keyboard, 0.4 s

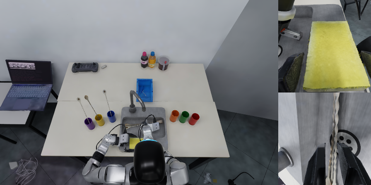R 25 1057 425, -9 80 60, 13 61 -79, 16. L -30 1019 285, 93 37 -1, -2 2 -100, 79. Camera 1086, 0 84 54, 100 1 0

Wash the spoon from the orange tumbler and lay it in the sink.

R> a1 z2 L> z4
